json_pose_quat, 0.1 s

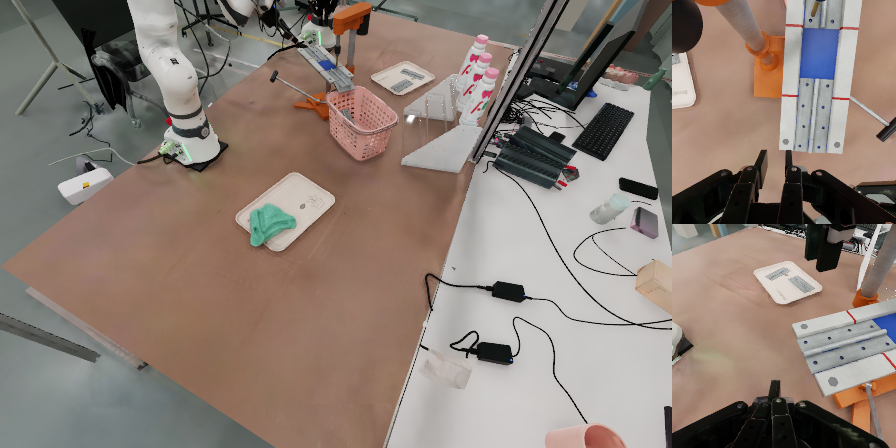R 78 84 219, 54 45 -71, 64 -77 0, 0. L 201 119 307, 0 0 -100, -50 -87 0, 23. Camera 845 -1154 858, -22 54 -81, 90 44 5
{"right": {"position": [0.078, 0.084, 0.219], "rotation": [0.129, -0.871, -0.312, -0.358], "gripper": 0.000}, "left": {"position": [0.201, 0.119, 0.307], "rotation": [0.001, 0.966, -0.257, 0.002], "gripper": 0.023}}

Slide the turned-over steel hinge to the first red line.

{"right": {"position": [0.093, 0.102, 0.221], "rotation": [0.130, -0.869, -0.314, -0.359]}, "left": {"position": [0.211, 0.142, 0.311], "rotation": [-0.001, 0.968, -0.249, 0.001], "gripper": 0.022}}
